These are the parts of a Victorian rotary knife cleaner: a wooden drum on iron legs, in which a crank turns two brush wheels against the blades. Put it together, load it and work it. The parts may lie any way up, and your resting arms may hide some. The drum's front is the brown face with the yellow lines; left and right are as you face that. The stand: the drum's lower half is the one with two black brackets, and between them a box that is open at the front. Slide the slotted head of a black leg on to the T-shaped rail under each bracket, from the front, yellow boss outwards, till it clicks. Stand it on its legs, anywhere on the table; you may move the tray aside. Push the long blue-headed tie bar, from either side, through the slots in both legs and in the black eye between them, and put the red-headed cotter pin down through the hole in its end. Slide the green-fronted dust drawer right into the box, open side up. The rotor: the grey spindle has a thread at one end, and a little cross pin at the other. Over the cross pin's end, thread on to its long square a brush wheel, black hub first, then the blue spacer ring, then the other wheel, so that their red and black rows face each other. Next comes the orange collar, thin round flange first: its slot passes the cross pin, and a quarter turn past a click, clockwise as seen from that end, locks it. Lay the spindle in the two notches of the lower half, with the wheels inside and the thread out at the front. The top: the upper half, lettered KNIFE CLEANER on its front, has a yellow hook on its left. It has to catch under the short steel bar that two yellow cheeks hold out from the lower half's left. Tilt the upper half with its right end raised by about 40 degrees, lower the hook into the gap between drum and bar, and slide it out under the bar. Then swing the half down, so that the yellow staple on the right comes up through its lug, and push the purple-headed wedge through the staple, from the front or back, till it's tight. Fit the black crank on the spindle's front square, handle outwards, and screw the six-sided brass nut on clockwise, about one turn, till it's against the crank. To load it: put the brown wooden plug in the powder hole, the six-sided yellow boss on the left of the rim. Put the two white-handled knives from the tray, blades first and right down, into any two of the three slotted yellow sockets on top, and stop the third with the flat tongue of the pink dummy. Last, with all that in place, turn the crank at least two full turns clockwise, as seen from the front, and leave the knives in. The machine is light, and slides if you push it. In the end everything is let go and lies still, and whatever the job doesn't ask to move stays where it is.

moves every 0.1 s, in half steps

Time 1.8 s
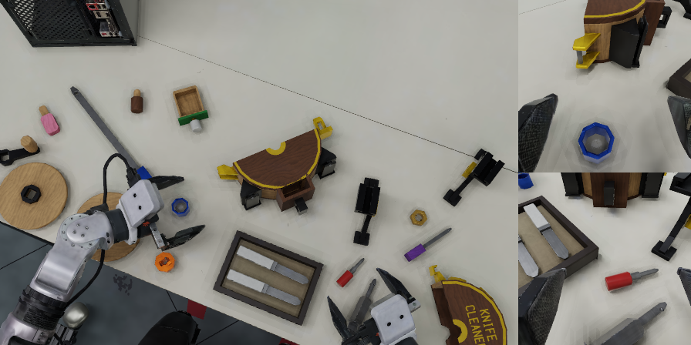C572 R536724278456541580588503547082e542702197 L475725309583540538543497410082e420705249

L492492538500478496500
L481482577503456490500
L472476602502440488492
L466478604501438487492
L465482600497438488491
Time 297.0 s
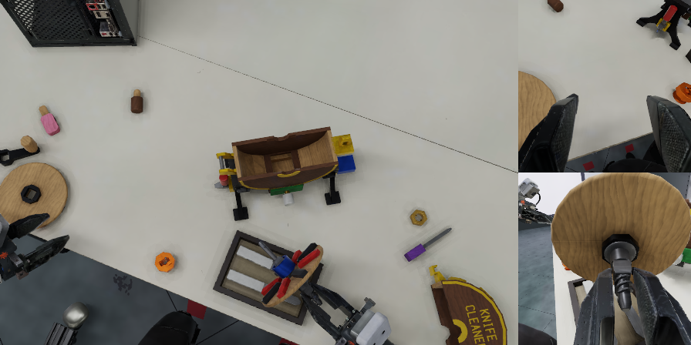C572 R517710274425498566566509575012e557686207 L426717298569542559572473435051e402665239

L366526526515464542500
L379528521510468537500
L408532518505474528500
L429536516503480523500
L462540513498488516500
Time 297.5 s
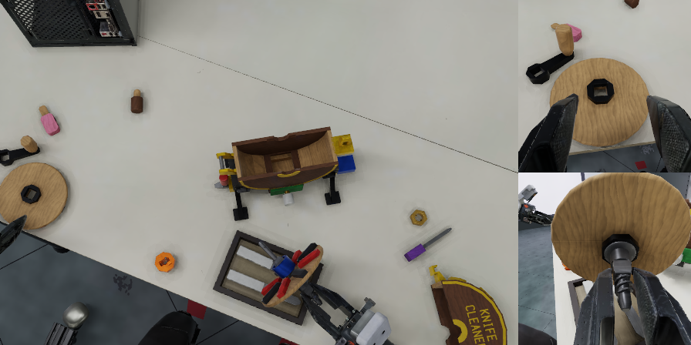C572 R517710274425498566566509575012e557686207 L405721307545546577587498450051e402672240

L480542510496492510500
L488532498494496507500
L485522491493496505500
L484514487493496505500
L485510491495496504500
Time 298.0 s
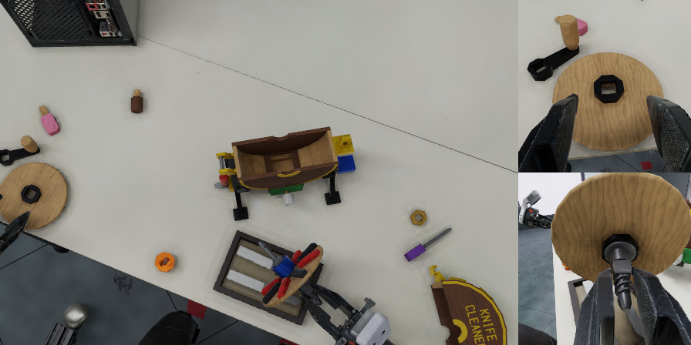C572 R517710274425498566566509575012e557686207 L405725308543547577588500452051e403675241

L485510491495498504500
L487510490495498504500
L488508492
L494504496
L497502497
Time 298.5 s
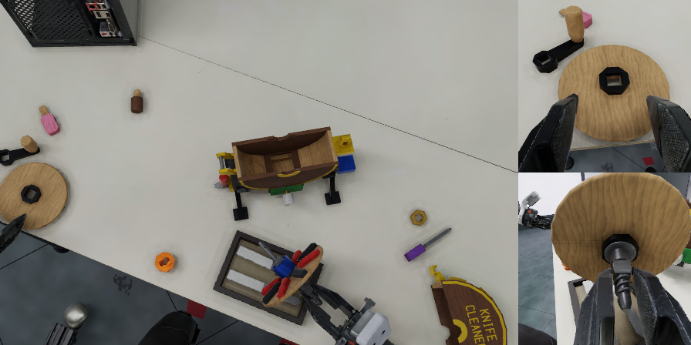C572 R517710274425498566566509575012e557686207 L403726307541549577588500453051e403675241

hold
hold
hold
hold
L510510513500504500500
L519520525500510500500
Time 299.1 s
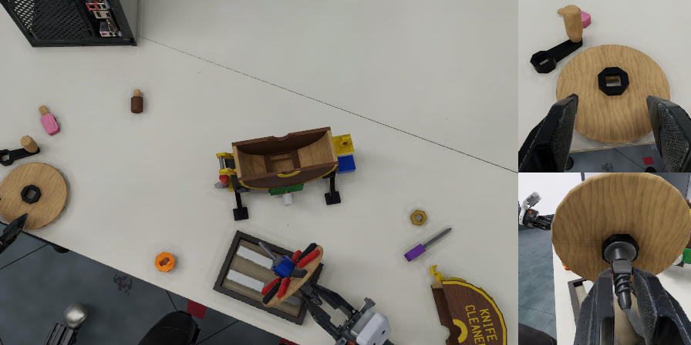C572 R517710274425498566566509575012e557686207 L404726309542549576587500451051e403676242

L518524527498508501500
L511526517494504502500
L509522511
L507516512
L504512511
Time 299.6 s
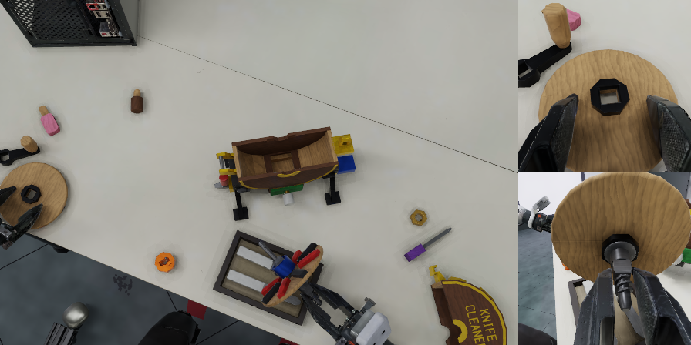C572 R517710274425498566566509575012e557686207 L408730313545550574586500448051e404680246

L504510511
L503506507
L500502504
L499500503501500502460
L499500503501500502460
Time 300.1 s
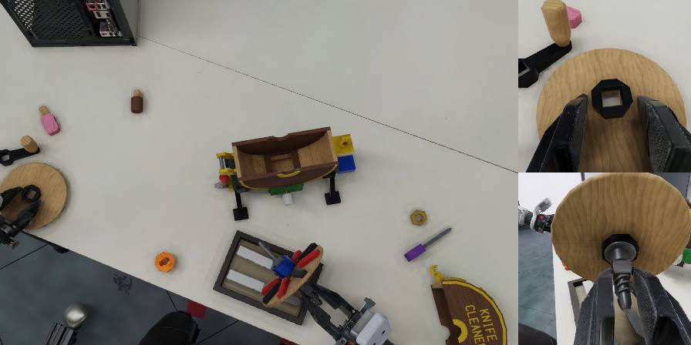C572 R517710274425498566566509575012e557686207 L408732314544551574586500449034e404682247

L501498504502500499463
L503500501500500500470
L501500502500500500470
L503498501500500500470
hold
hold
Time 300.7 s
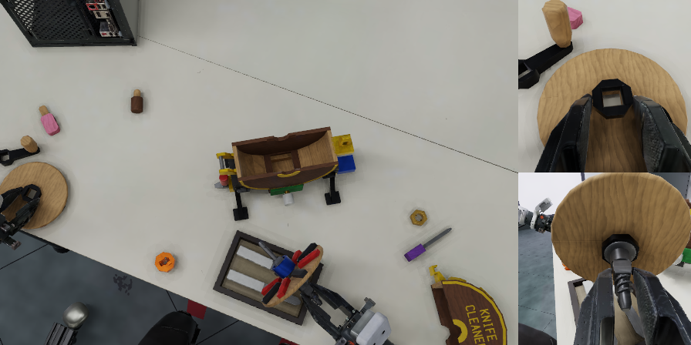C572 R517710274425498566566509575012e557687208 L408732314544550574586500449030e404681246

hold
hold
R483490511512494493490 L518454497500506489490
R466482522523490487490 L538408493499510477490
R456474531531488481490 L571388495502518456490
R459476532532490478490 L596386502508522441490
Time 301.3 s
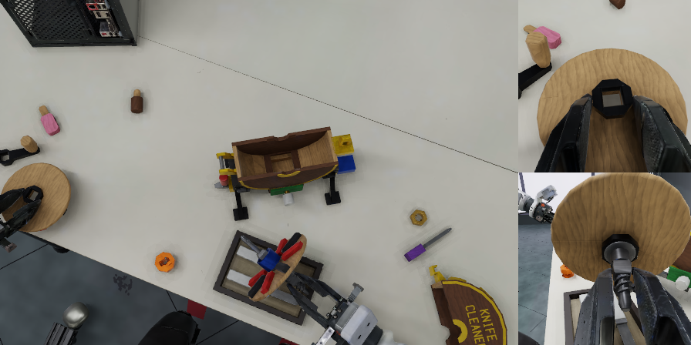C572 R511706278421494561561494579012e557689211 L415720311556546569581486443030e402671245

R461476531532492478490 L599398499509522436490
R461474531532492478490 L593408491505524438490
R463472532534494478490 L591414489503524438490
R465470531535496479490 L587418486501524439490e499524487
R469470530534498482490 L586422483501524439490e501536487
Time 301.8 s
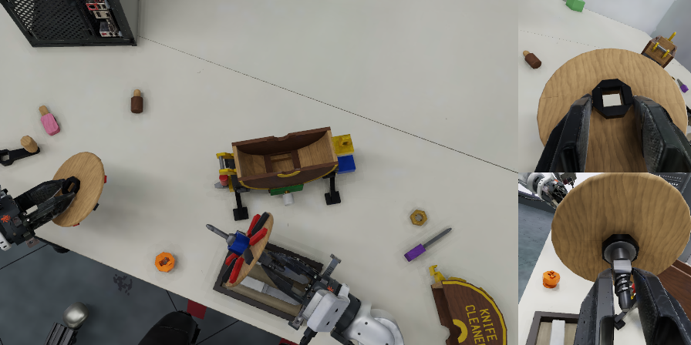C572 R502701284416492554553464577012e555692219 L435702309582512557555453431030e402671244

R469468530534500482490 L587422480501526439490
R475470529531502485490 L590426477500528440490
R478472526527502487490 L590426477499526438490
R483472522524502490490 L587434476498524442490e514566498
R487476520522502491490 L585438475497522445490e521578498
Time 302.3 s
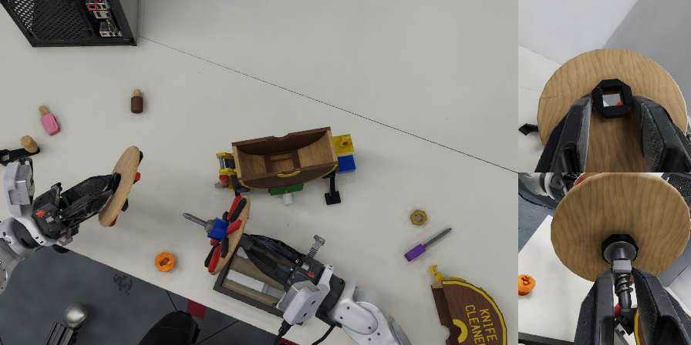C572 R496696288415490551547444568012e554694225 L454686305587472541515437424030e404681244

R493482516513502495490 L578456473497520460490
R498486512508502499490 L571470473499518470490
R501490508 L556488478500510483490
R503488507 L546500481501504491490e524548490
R502488506 L529502486e517536489
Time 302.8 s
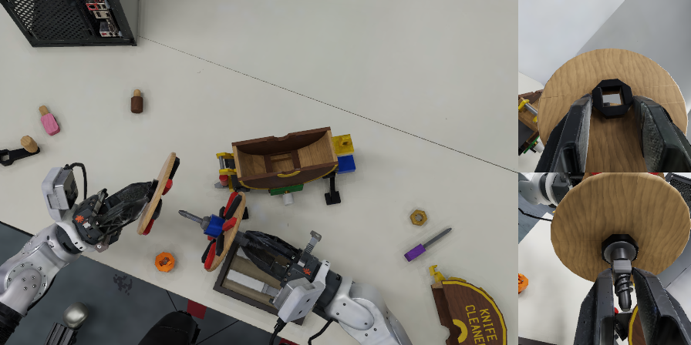C572 R495695289414490551546441566012e553694226 L467683301584458535498434425030e408692244

R502486506 L515498490
R501490504 L507492495
R501492502 L505490496
R501496502 L505490496
R500496500 L505490496
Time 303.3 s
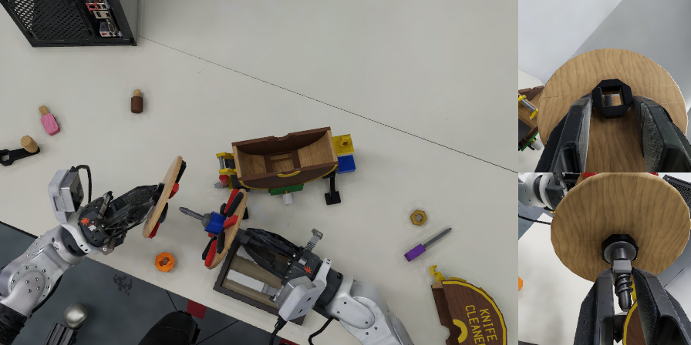C572 R495694290415489551547440565012e553694226 L468683300584459534498434425030e409694243

L501492497
L499494498
hold
hold
hold
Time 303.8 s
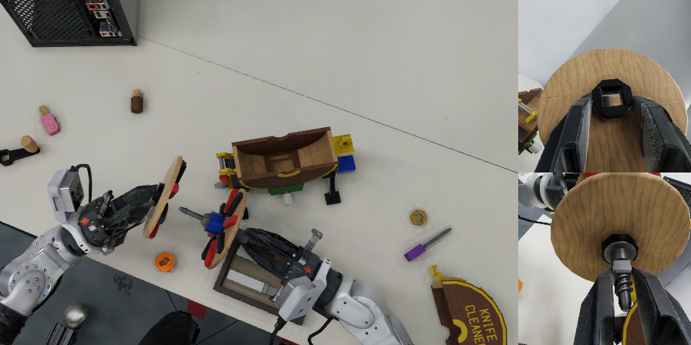C572 R495694290415488551547440565012e553694226 L468682300584458533497435424030e409694243

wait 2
L499504496
L495506493
L501508491
L510506492
L513506495e513520495
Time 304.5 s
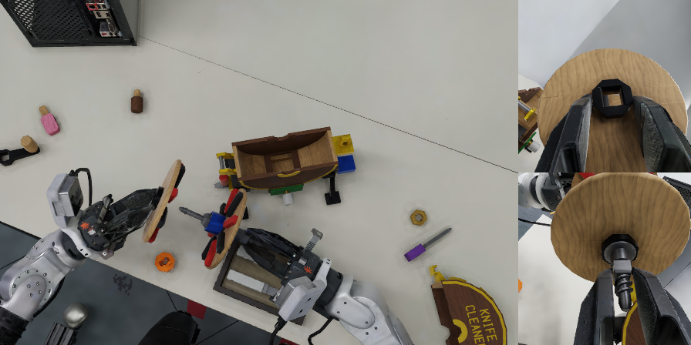C572 R495694290415488551547440565012e553694226 L468683299584457533497436423030e410694242

L515508494e515522494
L517508493
L515506494
L515508494
L517508493
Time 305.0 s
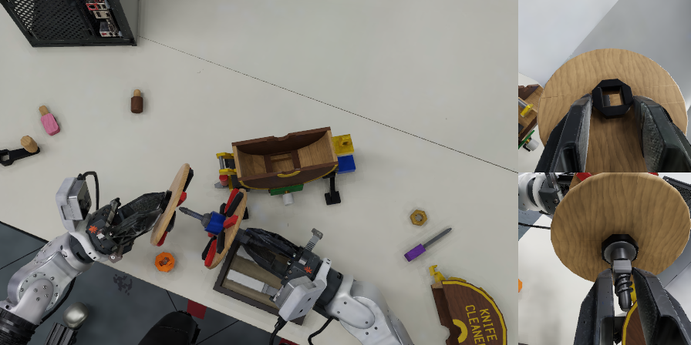C572 R495694290415489551547440565012e553694226 L471684298584457534498436424030e412698241

L517508495
L517506495
L519508493
L517508493
L517506493
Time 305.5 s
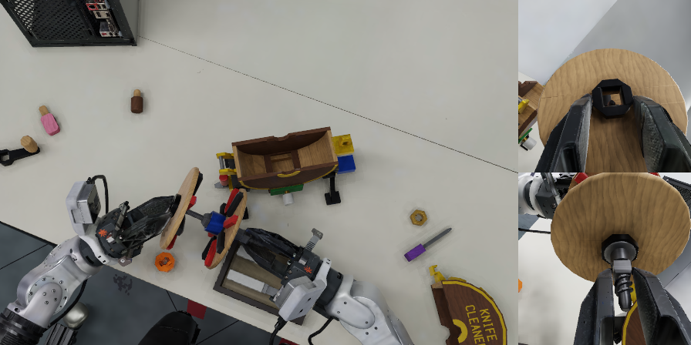C572 R495694290415489551547440565012e553694226 L474685297584457534498436424030e413699240

L517506493
L517506493e512514497
L517506493e514516497
L518508491
L516508491
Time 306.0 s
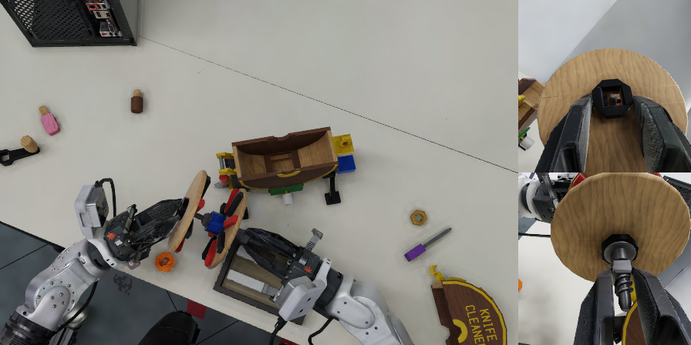C572 R495694290415489551547440565012e553694226 L476686296584457534498436424030e415702240

L519508493
L520506492
L519506493
L518506491499504498490
L520506490
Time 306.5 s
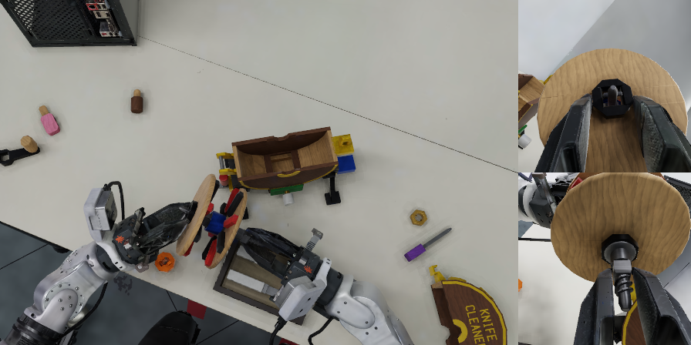C572 R495694290415489551547440565012e553694226 L479687295584457533497436423030e417703239

L518506491
L519508493
L520508492
L519506493
L518506491
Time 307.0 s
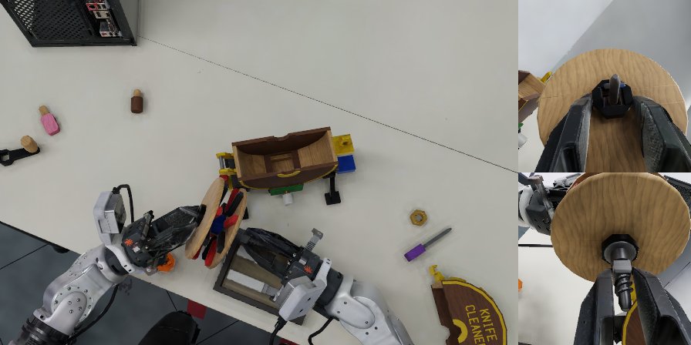C572 R496694290415489551547440565012e553694226 L481688294584456533497436423030e419705239

L520506490
L520506490
L518506491
L510504494
L509502494
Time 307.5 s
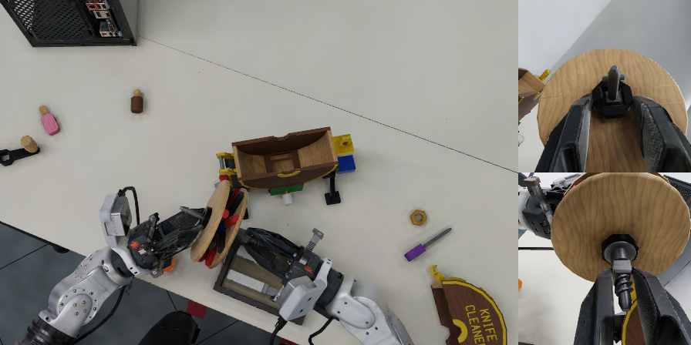C572 R496694290415489551547440565012e553694226 L483689294584457533497436423030e420706239

L507502495
L507502495
L507502495
L507502495
L505502496
L505502496
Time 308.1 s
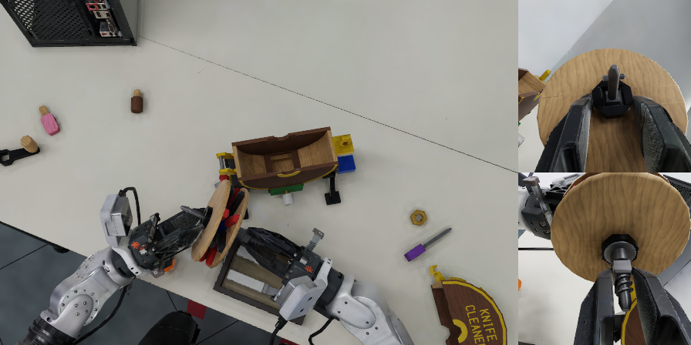C572 R496694290415489552547440565012e553694226 L483689294583456534497436423030e420706239

L504502494
L501502497500502500514
L500502500500500500511
L487508494500500500508
L473516492
L463520489
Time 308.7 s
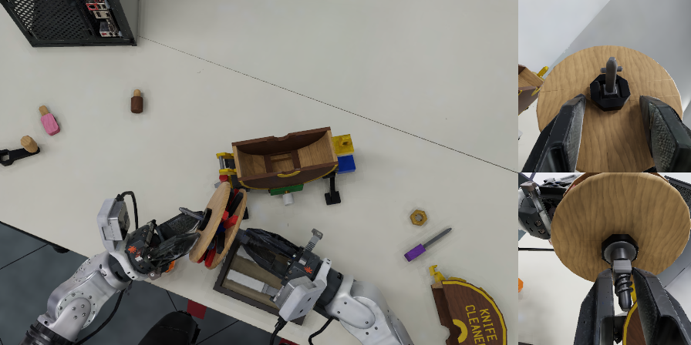C572 R495694290415489551547440565012e553694226 L482690292584456533496435424040e419705237

L460520492
L460520492
L458520493
L471514497
L483506500
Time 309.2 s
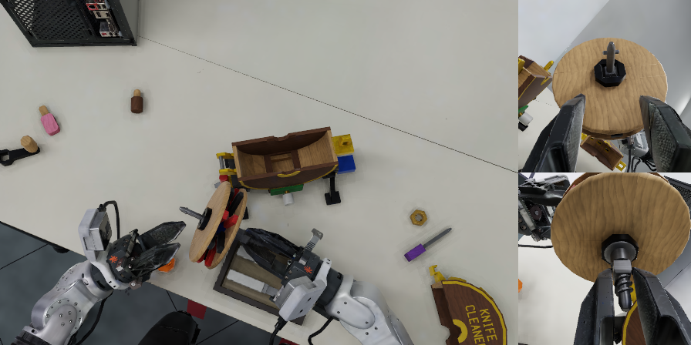C572 R495694290415488551547440565012e553694226 L475693289584456532496436423040e417703234

L491502504
L491504504
L493504503
L493502505
L495502504
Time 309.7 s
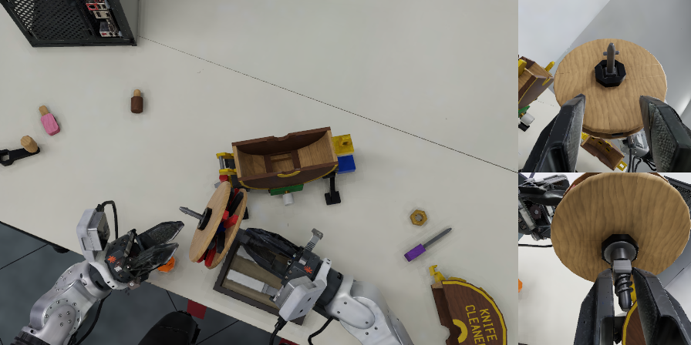C572 R495694290415488551547440565012e553694226 L475693290584456533496436423040e417702233

L494502502
hold
hold
hold
hold
L492488501520498511500
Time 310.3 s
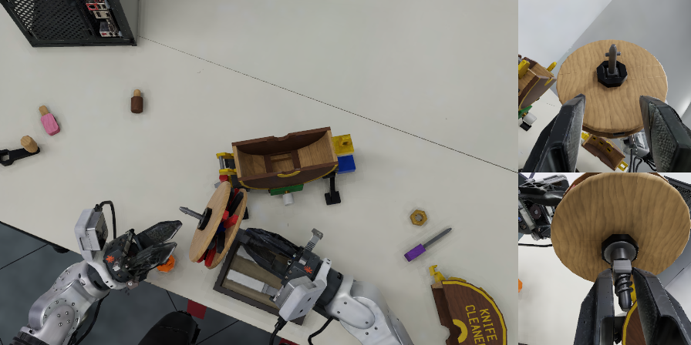C572 R495694290415488551547440565012e553694226 L474693290584456533497437423040e416702234

L482478503538498524500
L477472503551496531506
L477468503554496532506
L477468503554494532506
L475470503557494533500
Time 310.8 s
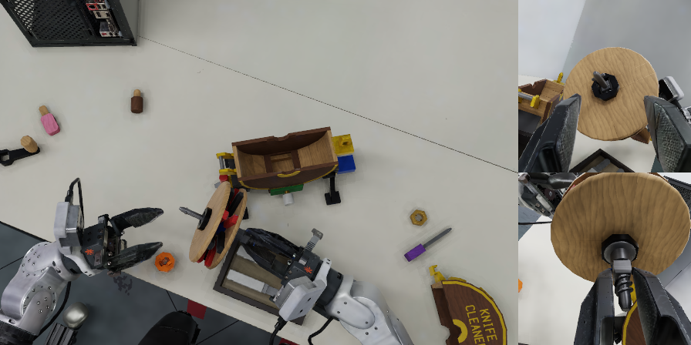C572 R495694290415488551547440565012e553694226 L469688291592467521511469406047e412698237

L477472503557496533505
L479474502557496533500
L483478500556496531500
L484482498558498531500
L489486494559500530500
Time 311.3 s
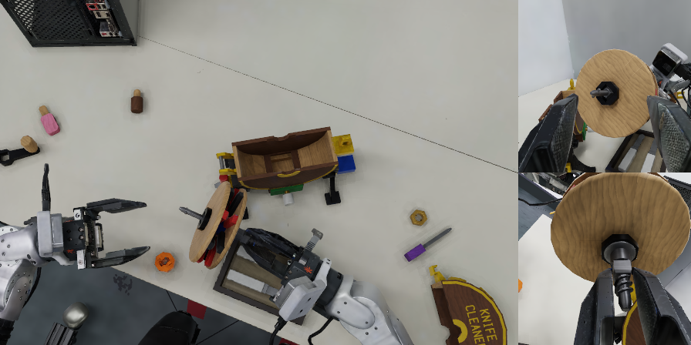C572 R495694290415489551547440565012e553694226 L466683290597481512514508401051e410694239

L491488493559500530500
L496492489559502528500
L499496487557504529500
L502500484559506528500
L504502483559508528500
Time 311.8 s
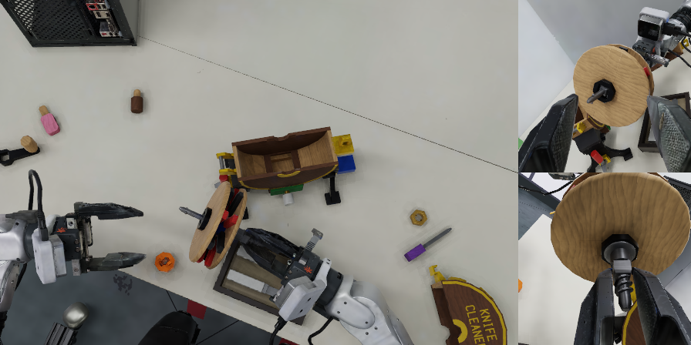C572 R495694290415489551547440565012e553694226 L465682286600501502502555417051e409694242

L505504481559510528500
L503508481557510529500
L501512482557512529500
L500514483557512529500e489482511
L498518484555514530500e487476510
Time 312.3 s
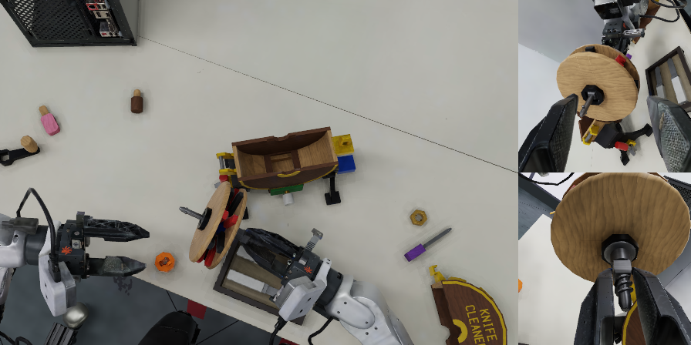C572 R495694290415489551547440565012e553694226 L466685281597523497479583448051e409694245

L496522484554516528500
L493522488554518526500
L491526489552518528500e491480510
L489530489551518531500e488474507
L488532492551518531500
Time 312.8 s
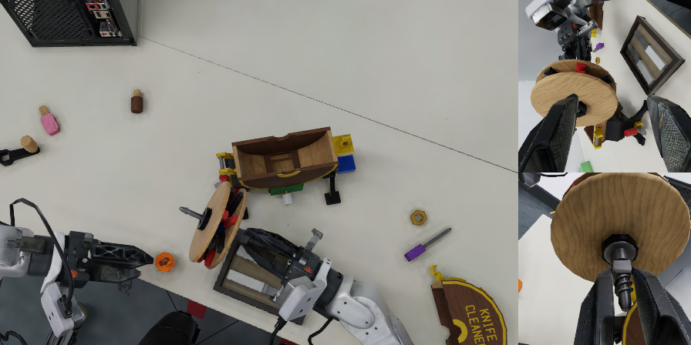C572 R495694290415489551547440565012e553694226 L465690278590544495456588484051e407689247

L490532496551520529500
L490536496549520532500
L488538496548522534500e492480507
L487538499548520534500e491478506
L486542503546522535500
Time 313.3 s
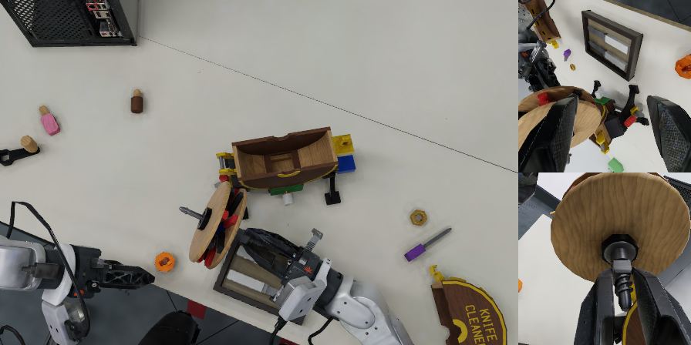C572 R495694290415489551547440565012e553694226 L462699276574567503435571529051e406687249

L488540507546520535500
L487544510545520538500
L487546512542520539500
L488548513542520539500e500496511
L488550513540520540500e499496509
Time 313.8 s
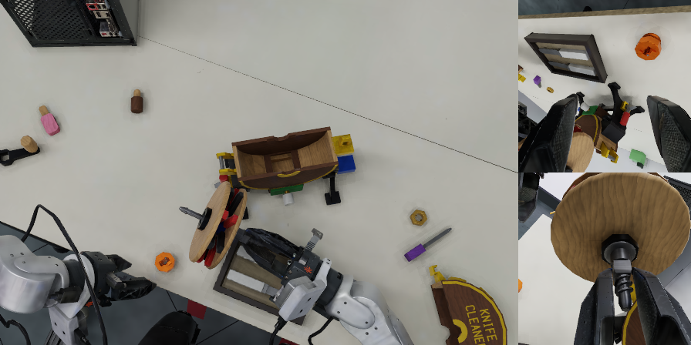C572 R495694290415489551547440565012e553694226 L459708278554582518427535559051e408688252

L488556518542520541500
L491560521542520541500
L497564520532514532500
L503564518522510523500
L506556515509504511500e520534496
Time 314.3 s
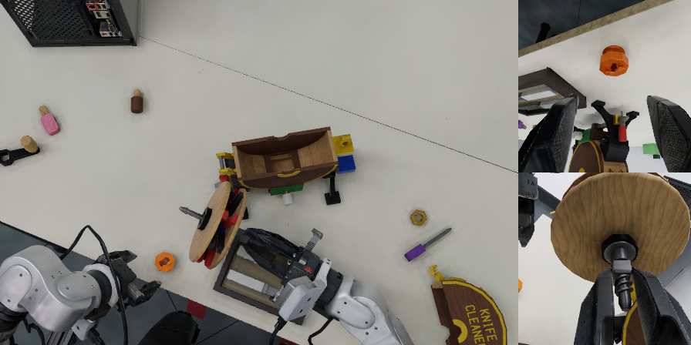C572 R495694290415489551547440565012e553694226 L459720282538586534432502573051e411694254

L507548512503502507500e517528495
L503528512
L504514505
L499506503
hold
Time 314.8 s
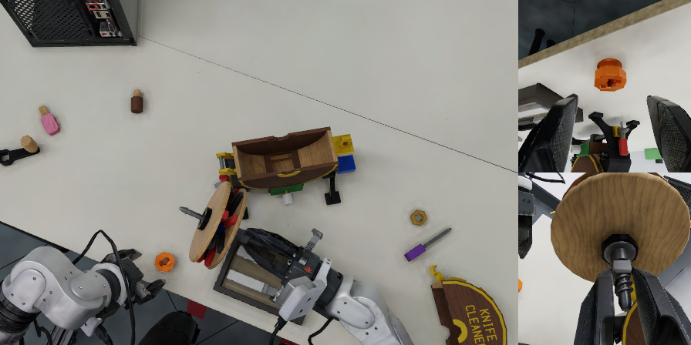C572 R495694290415489551547440565012e553694226 L460725283536587535432498574051e413697254

hold
hold
L507508506490504508500
L511512511483510517500
L513520512476514525500
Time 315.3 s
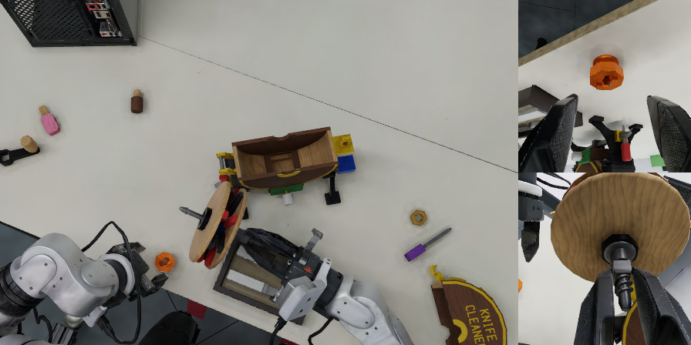C572 R495694290415489551547440565012e553694226 L461725286531590530436497577051e413693260

L516530502469514525500
L512536497473508519500
L504540494480504515500e516488530
L503534497490502508500e507496512
L502526506
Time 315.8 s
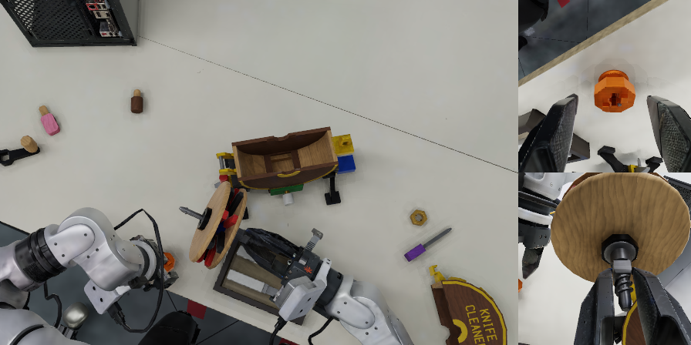C572 R495694290415489551547440565012e553694226 L464732286522596515441500581051e417688271

L502518506
L505514507
L500508506
L500502506e497490503
L500498504502500499460e495486504
